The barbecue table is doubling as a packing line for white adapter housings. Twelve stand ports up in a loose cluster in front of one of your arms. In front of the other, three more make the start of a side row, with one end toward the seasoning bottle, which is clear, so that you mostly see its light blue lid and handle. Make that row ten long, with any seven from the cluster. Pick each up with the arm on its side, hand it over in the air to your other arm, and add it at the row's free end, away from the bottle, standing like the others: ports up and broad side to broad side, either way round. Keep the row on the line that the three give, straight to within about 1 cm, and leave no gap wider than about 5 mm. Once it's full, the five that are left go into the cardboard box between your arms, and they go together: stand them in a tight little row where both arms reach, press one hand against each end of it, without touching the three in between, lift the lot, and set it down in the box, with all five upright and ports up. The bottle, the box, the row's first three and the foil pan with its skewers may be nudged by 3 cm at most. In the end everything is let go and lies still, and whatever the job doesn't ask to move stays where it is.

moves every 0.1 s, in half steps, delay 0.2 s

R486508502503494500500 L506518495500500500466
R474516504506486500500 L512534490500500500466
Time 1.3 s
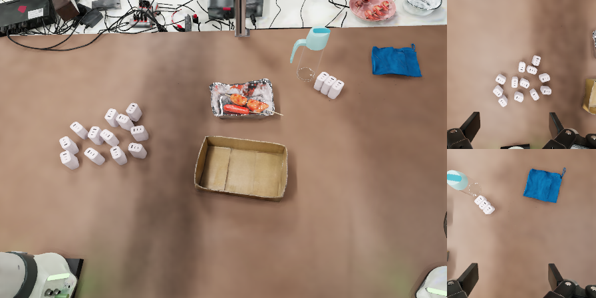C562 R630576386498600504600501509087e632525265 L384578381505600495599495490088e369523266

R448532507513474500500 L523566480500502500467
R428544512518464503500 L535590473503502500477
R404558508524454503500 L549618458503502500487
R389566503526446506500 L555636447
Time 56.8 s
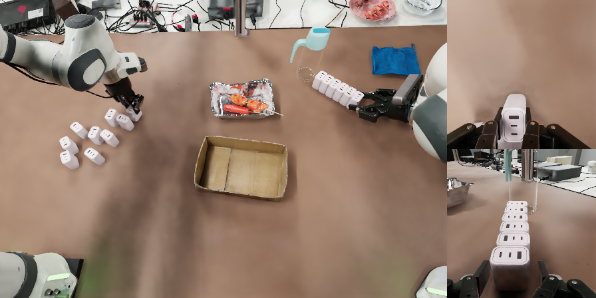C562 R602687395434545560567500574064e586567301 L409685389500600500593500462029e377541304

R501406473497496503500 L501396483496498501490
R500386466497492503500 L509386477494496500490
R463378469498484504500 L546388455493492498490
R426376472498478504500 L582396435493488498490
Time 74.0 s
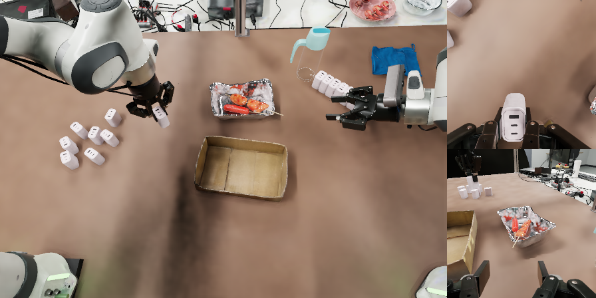C562 R564658364416544532537502593064e579546266 L446656360502600502583497556029e384528278

R371486408504470499500 L650494448494552505490
R371484411504470499500e543458461 L651494449494552505490
R368486420506470498500e538464470 L649496449494550505490
R365486429504470499500 L647496450494550505490
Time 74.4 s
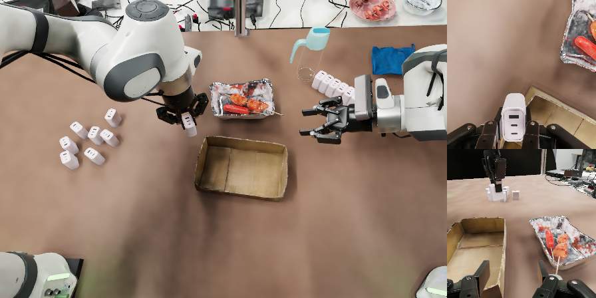C562 R542656351412543518521503598064e579543256 L469654351502600502595497532029e390530279

R373488451503472497500 L632496458494544505490
R385492470503476497500 L618496465494538505490
R410496490503486495500 L590498476494528505490
R432502500503492495500 L569498483494518505490
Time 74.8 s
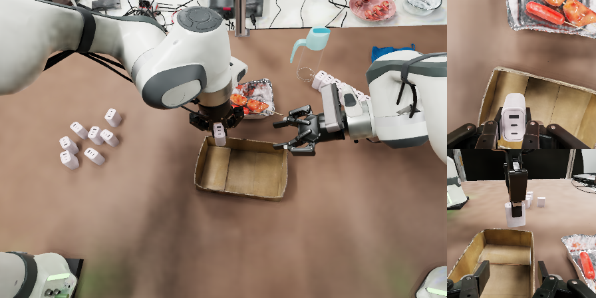C562 R522654340409542505507502600064e579542251 L490653343502600502600498508029e398534283

R461508507502498493500 L542498493494510505490
R481510508e505498512 L521498497495506504490
R494512511e507496515 L508496501495504504490
R498510510 L502496499495502504490
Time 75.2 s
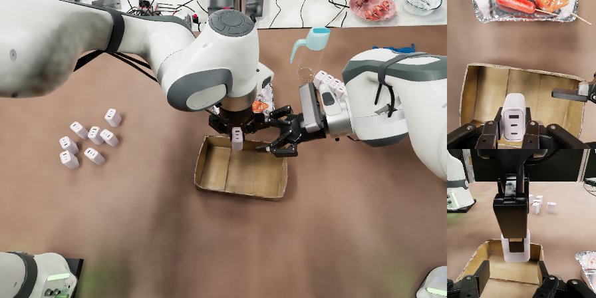C562 R511653338409542501502501600064e578543250 L501653340502600501600498499029e403538286

R499506508 L499494498495502504490
R499506508 L497496497495502504490
R498502507 L500496497
hold
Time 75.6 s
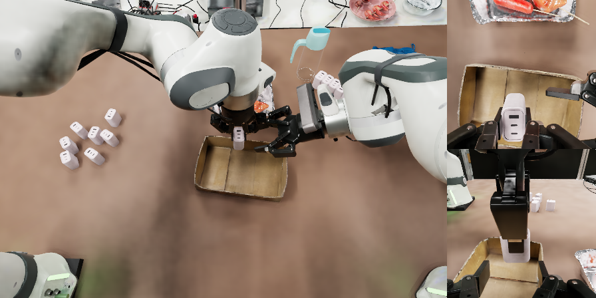C562 R511654339410544502502501600064e578543250 L501653340501600501600499498029e404539286

R499494498
R502494496
R502496493
R503498495
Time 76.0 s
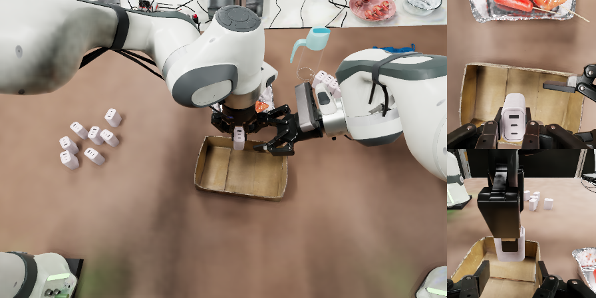C562 R510655340410544503503501600064e578543252 L502653340500600500600500498029e404539287

R503500495
R505504496
R505504496
R503504497
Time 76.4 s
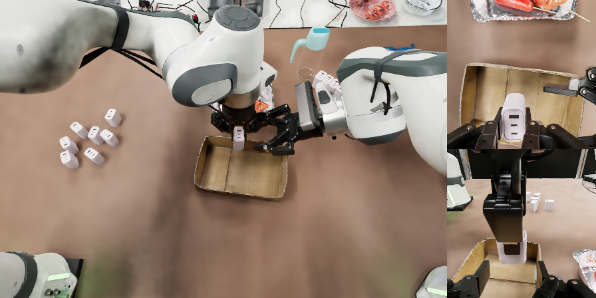C562 R510654340410544502503501600064e579542252 L501653340500600499600500498029e404539287

R503504497
R503504497
hold
hold
hold
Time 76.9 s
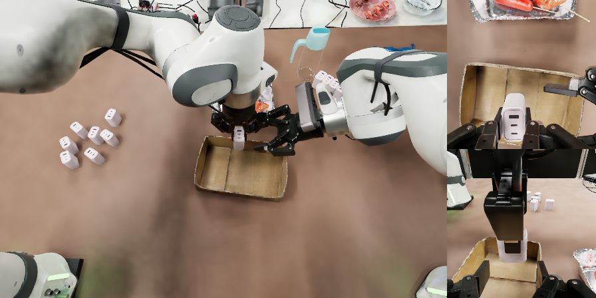C562 R511654339410544502502501600064e579542252 L501653340500600499600500498029e404539287

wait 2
R487498500
R474498501
R454496502
R439492505
R435492511
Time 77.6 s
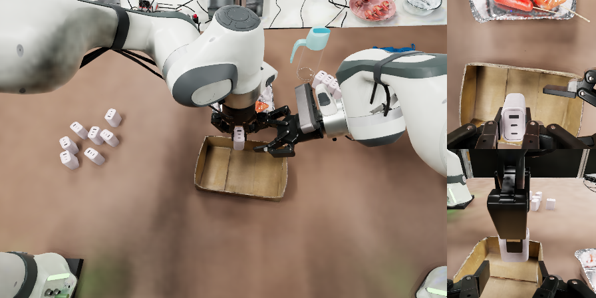C562 R510655339410545502502501600064e579542252 L501653340500600499600500498029e404539287

R442496513
R459500514
R473506515497504497500
R482508516497506497500
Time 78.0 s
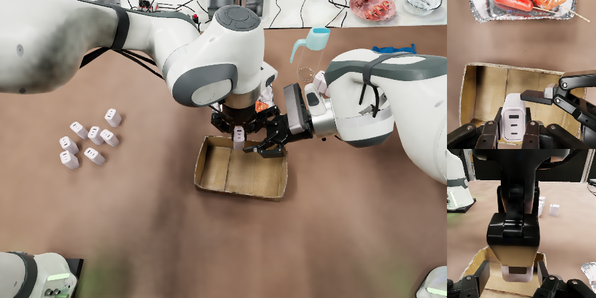C562 R503653338410543500500499600064e579542251 L501653340500600499600500498029e404539287

R486510515496506498500
R486510515496506498500
R488508513496506498500
R489508512
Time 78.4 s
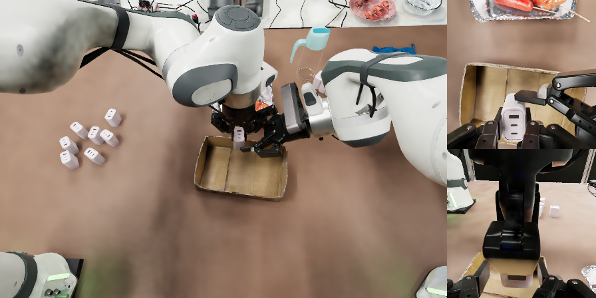C562 R502652338410543500500499600064e578543251 L501653340500600499600500498029e404539287

R491508508
R493506504500500497460
R497502500500500497460
R499498498500500500460
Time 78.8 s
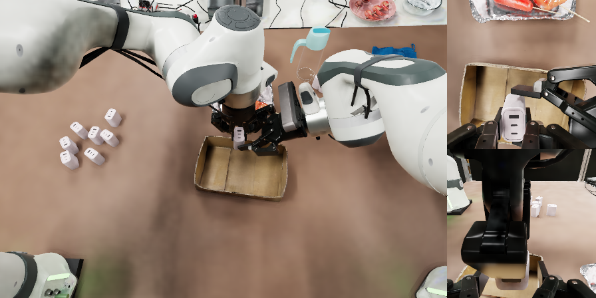C562 R500653340410543502502500600062e576545251 L502653340500600499600500498029e404539287

R502496499500500500460
R504494502500500500460 L503500495
R504494502500500500460 L503500495
R504494502500500500460 L503500495500500500516
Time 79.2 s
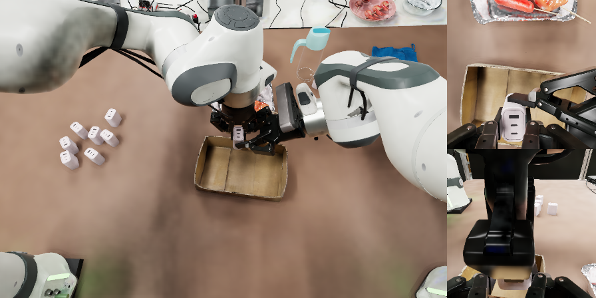C562 R499654339410544501502501600044e575545250 L501653340500600500600500498029e404539287

R504494502 L503500495500500500516
R504494502 L502500496500500500516
R503494500 L502500496500500500511
R502496496 L500484500
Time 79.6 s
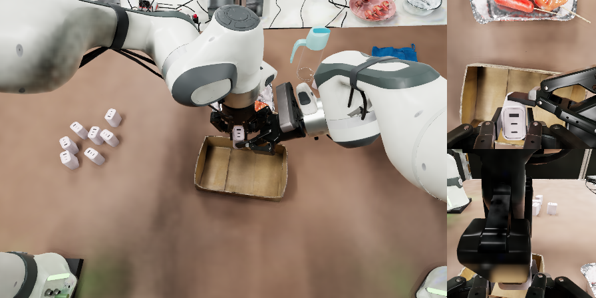C562 R500654340410544502502500600044e575545250 L501653340500600500600500497039e404539287

R499498493 L497466503
R499498493 L497446503
R499498493 L494432502
R519498494 L470436508
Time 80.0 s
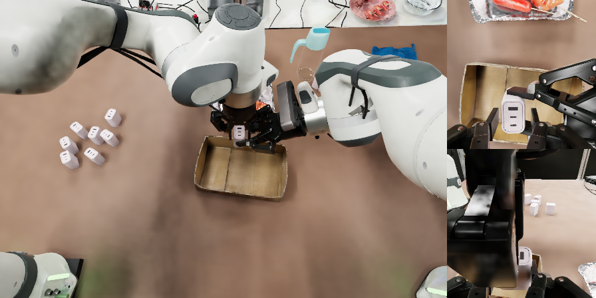C562 R500654340410544502503500600044e575545250 L502651340501600500600499497045e403538286

R540498495 L446448514
R578500499498502501490 L409474523497490503508
R608500500 L376496527497480503508
R638504513500510506490e561456537 L352512530497472503507
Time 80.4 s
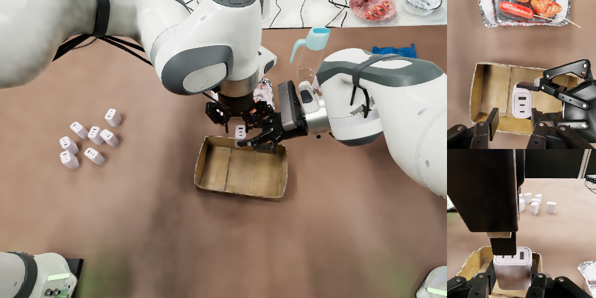C562 R502654341411546502502500600044e576545251 L499642340501600501600499499046e400535282

R656504525502518509490e566454543 L342518531498466501500
R666506534503524510490 L343520532500462497500
R670504541503526510490 L344522531502460496500
R668504543503526510490 L344522531505460496500
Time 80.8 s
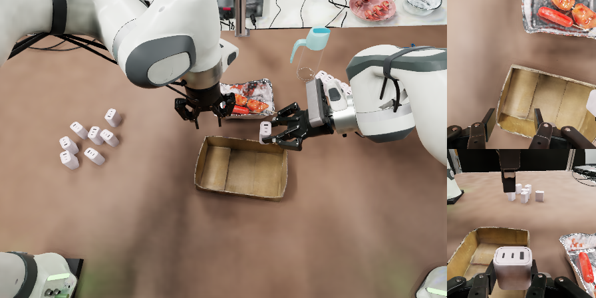C562 R521657345413548509511501599044e581541254 L479643344498600498599502513054e392530278

R665504545505526509490 L346520529505458496500
R665506548507526508490 L349520527506456498500
R664508549507526508490 L350520528506456498500
R663510552508526506490 L353522529506456498500
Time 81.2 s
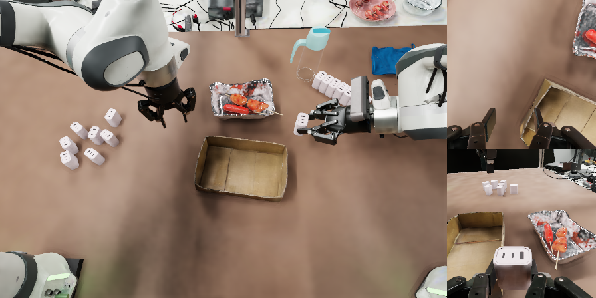C562 R547659354415547523527502596044e586538261 L455647349499600498595502532054e384526272

R666512555508528506490 L354524530505456496500
R669516555508528503490 L357530530503456497500
R670520557507526502490 L359536532503456497500
R669524558507526499490 L364546532504456499500
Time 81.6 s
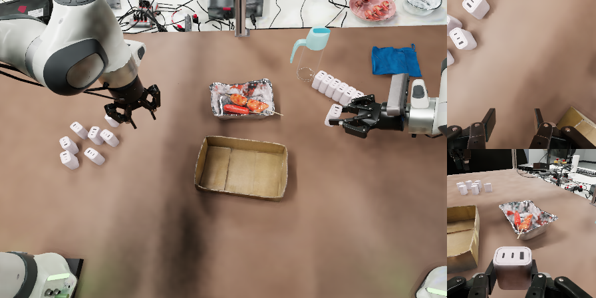C562 R572661362419545537543503590044e590539269 L432651353499600498586502551054e378524267

R667528557507526499490 L370556533504458499500
R659544559506526498490 L380566532504458499500
R654556563506524498490 L387572531504460499500
R620578557506520498490 L405576531503464500500
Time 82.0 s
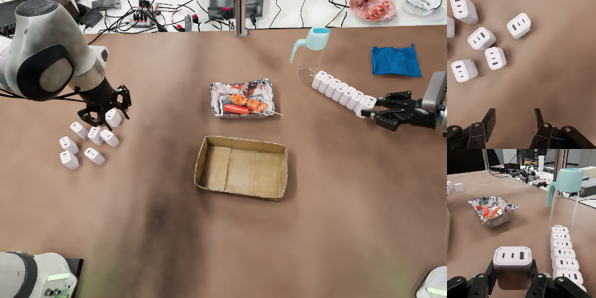C562 R598663370426545550558503582044e593543280 L410657356500600498573502568054e374524267

R587598549506516498490 L421578531503468500500
R547600533506508498490 L444568530503476500500
R520596523507502496490 L458558528503480500500
R509568516507498496490e472580550 L474540525503486500500
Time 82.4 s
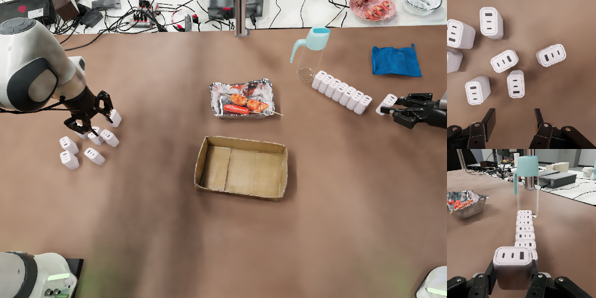C562 R616671377433545559567504574044e595551293 L395667358501600499560501580054e373524271

R506542513507498496490e476560534 L487524522503492500500
R510522512509500498490 L494514521
R509512511507500499490 L498508520
R508506509507500499490 L498508520
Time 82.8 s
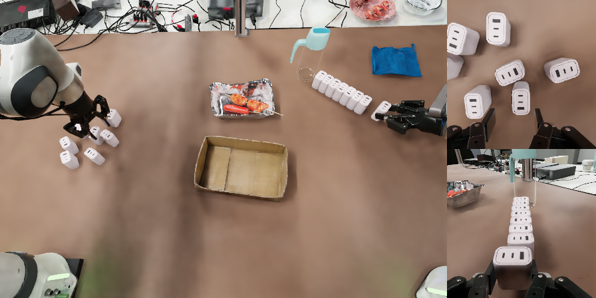C562 R617681378433546559567503574044e593559300 L391672359501600498555501583054e373526276

R507506508507500499490 L498508520
R508508506507500499490 L497508518
R507508502 L497506515
R506508500 L498504513
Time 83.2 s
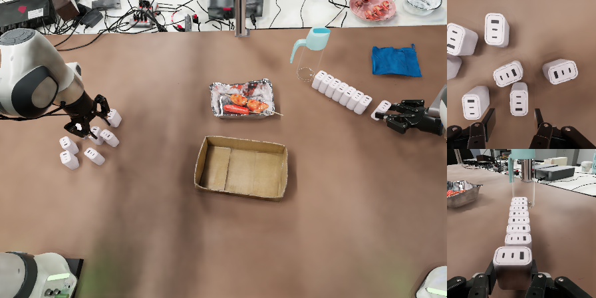C562 R617681379434545560568502574043e592560300 L391672360501600499555500584054e373526276

R504504502 L499502508
hold
R500496503
R498494501
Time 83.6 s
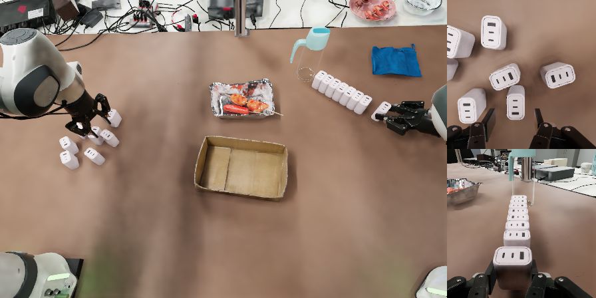C562 R618682379434544560567500574043e591563302 L391673361501600500554499584054e373526278

R497496500
R499496498
R499496498
R499496498
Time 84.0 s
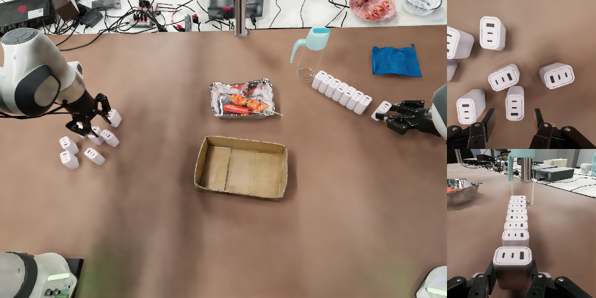C562 R618682379434544560567500574043e591563302 L391673362501600500554500584054e373527279

R499496498
R499496498
R499496498
R499496498
R499496498
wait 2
R502500496
R500502494
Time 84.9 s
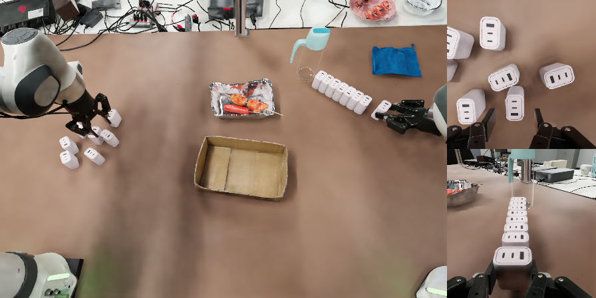C562 R618682380434544561567500574043e592563302 L391673362501600500554500584054e373527279

R500502494
R499502496
hold
hold
hold
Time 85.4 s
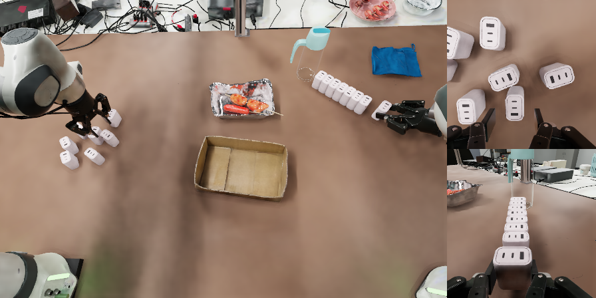C562 R618682379434543561568500574043e592563302 L391673362501600500554500584054e373527279

hold
L499500496
L499500496
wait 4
R491512508497500497490 L500514500
R482522516496498495490 L500526500
R473526523 L498548501
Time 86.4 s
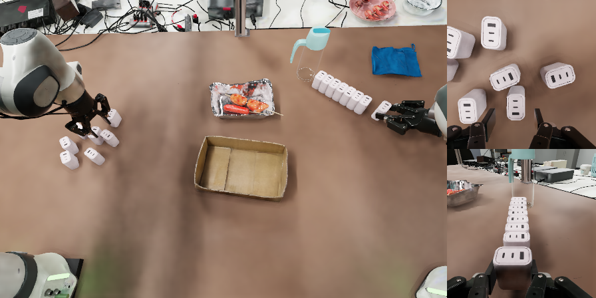C562 R618682379434544561568500574043e592562302 L391673361501600500554500584054e373526278

R469526532 L500566506
R475522532e465536499 L501570510
R482518531e462540499 L500568513
R492518525 L502550514
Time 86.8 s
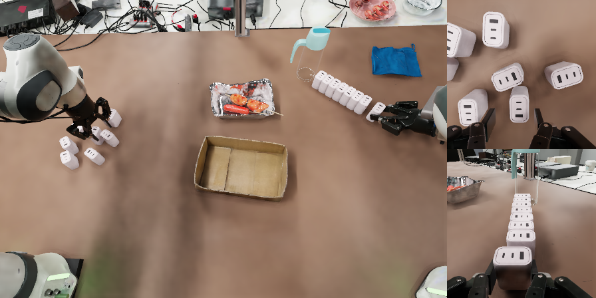C562 R614684380433545559566501575043e591563302 L391676360501600499554500584054e373527280

R500518521 L502534517
R504518520496504498490 L503520519
R506516519494504500490 L501514520
R506514519494504500490e463544500 L501512520
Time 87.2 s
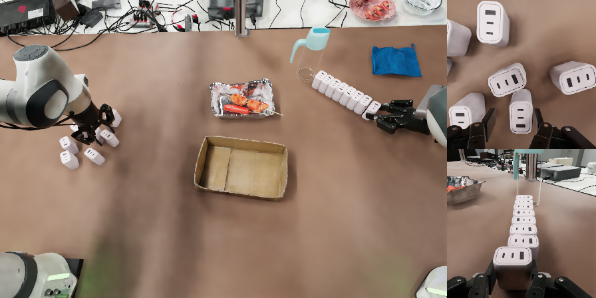C562 R612685381433545559566499576043e589564301 L391683359501600498554501584054e374529285

R506514519494504500490e460546500 L501512520
R505514515 L502514517
R502512506 L500512513
R503506500 L501510507
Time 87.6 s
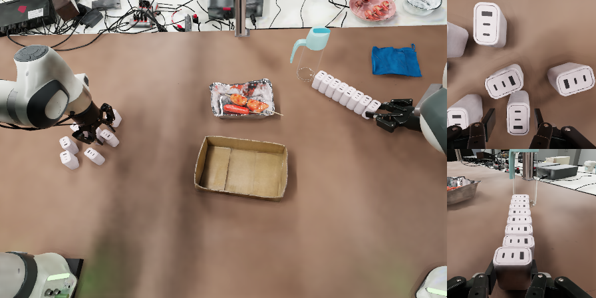C562 R612685383434545560567500574043e587566301 L391683360501600500554500584054e374530286

L500504503
R504500499501500502520 L498500501500500500460
R503500497501500502520e492512499 L499496498500500500460
R503500497500500500520e492510499 L499496498500500500460
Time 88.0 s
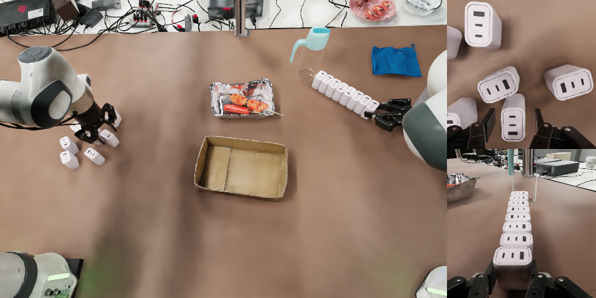C562 R612686384434547559567501574043e584570301 L391685362501600500554500584053e375531288

R502498499500500500514 L499496498500500500460
R497496500501500502505 L499496498500500500467
R494492500 L500496497500500500471
R497476497 L500478497500500500471
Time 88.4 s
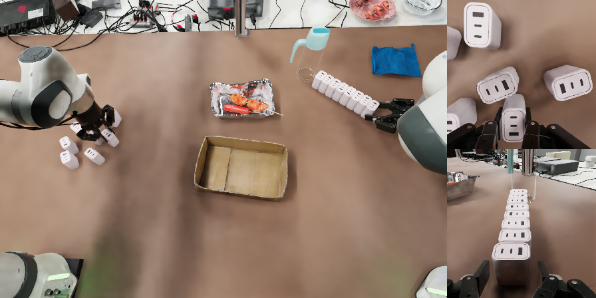C562 R613687384434547559567501574064e583572301 L391685362501600500554500584029e375531288

R502462496 L500460497500500500471
R505444490 L499436496
R506432482 L498418491
R495414478498496501500 L500402487497504503490
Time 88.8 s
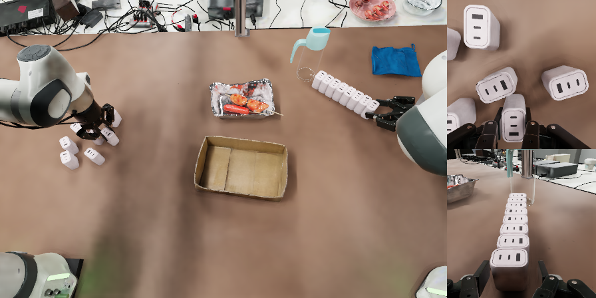C562 R613685385434546559567500574064e582572300 L391684363501600501554499584029e375531288

R485398479497492503500 L503392485496510501490
R442400497498486504500 L540390476496520501490
R405408513500480506500 L576394469496532501490
R371436524498476504500 L622416458496542501490
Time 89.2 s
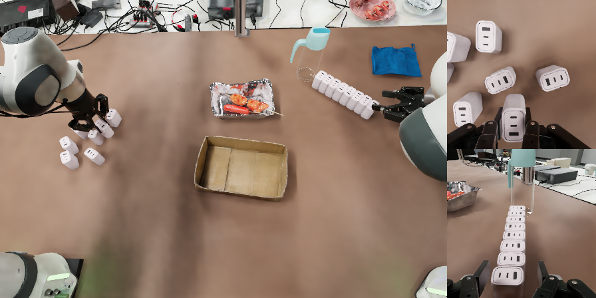C562 R613673386433547558565499576064e580567295 L391671364501600501555499583029e373526278

R354458536497474503500 L651436452496546501490
R348476525496474498500e506460464 L664460449496548501490
R346484508497474497500e507458462 L665474450496550501490
R350486473497474497500 L664484454493548501490
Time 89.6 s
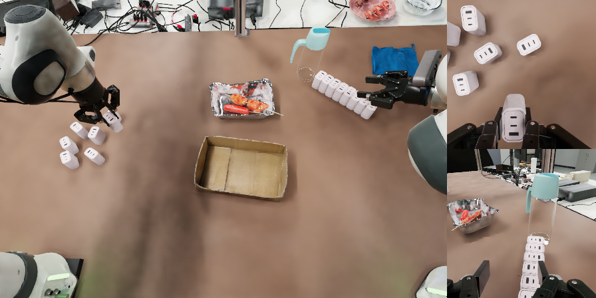C562 R594662390425544550555500583064e577561287 L408659360500600502569498573029e374524269

R355482448497474500500 L664490457493548501490
R366480420497474500500 L665494461493548501490
R374482402499474498500 L667498464493550504490
R385482385500476500500 L667500464493550504490
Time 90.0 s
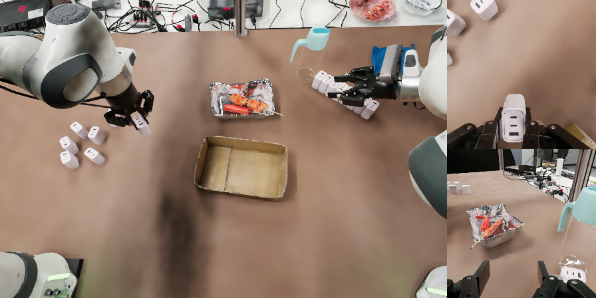C562 R570660387419545537542500591064e574559279 L434655353501600503583497556029e378524268

R395482374500476500500e545414427 L670500468493550504490
R402480365502474499500e555410429 L670500468493550504490
R406478362503474500500 L670502468493550504490
R406474362504472502500 L670502468493550504490
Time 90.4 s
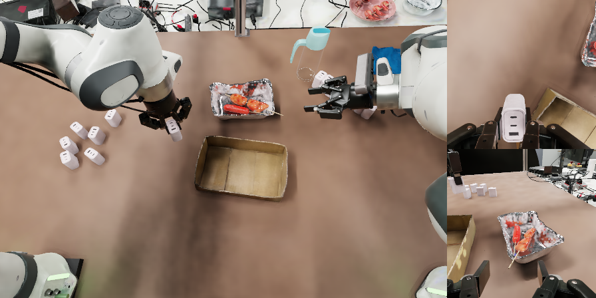C562 R552659374415545527531502595064e572555269 L455654349501600503592497538029e384526272

R407474361504472502500 L668502469491548505490
R405478368506472500500 L652504472491544505490
R404480376506472500500 L638504476491540505490
R406486409506476500500e547456478 L608506481493530504490
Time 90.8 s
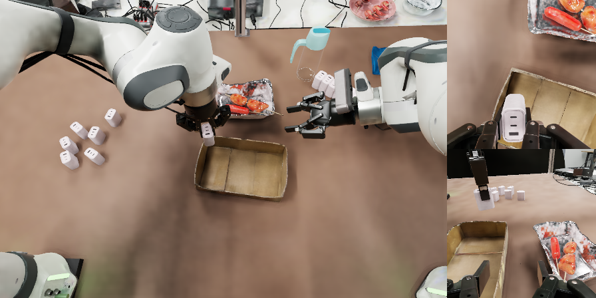C562 R532657353411544513516503599064e575547257 L483652343502600503599498514029e394532280

R411490439506480500500e533472495 L583506486493522504490
R427492470507486499500 L552506490494516505490
R438492492507492499500 L528506492494512505490
R463492503507496499500 L515504493494510505490
